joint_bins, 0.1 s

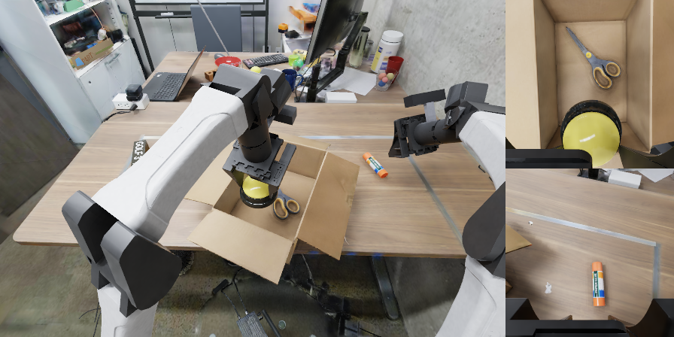R joints -19 124 115 -42 -23 -27, 526 -381 143, 68 18 -71, 28 -96 2, 46. L joints -32 119 132 -86 -1 -7, 343 33 207, 26 -14 -95, -42 -91 2, 71. Camera 17 26 616, 68 2 -73, 2 -100 -1

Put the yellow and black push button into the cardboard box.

127 130 128 130 127 127 159 128 128 127 129 128 128 190
